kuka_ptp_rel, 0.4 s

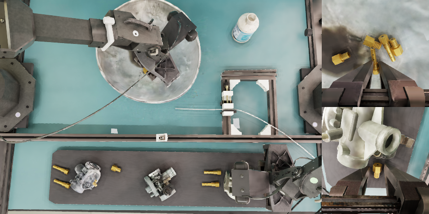R joints 45 0 41 -3 47 47, -201 -253 32, 1 5 -100, 100 0 1, 21. L joints 11 27 7 -1 55 -31, 85 35 16, 0 -1 -100, -74 -68 0, 8. Camera -164 11 793, 18 1 -98, 2 -100 0

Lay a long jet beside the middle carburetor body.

R: PTP_REL {A1 -0.21, A2 -1.73, A3 -1.12, A4 0.40, A5 3.06, A6 -0.51}
R: GRIP(19.0)
L: PTP_REL {A1 -0.17, A2 -1.41, A3 -0.28, A4 0.02, A5 1.60, A6 -0.20}
L: GRIP(0.0)
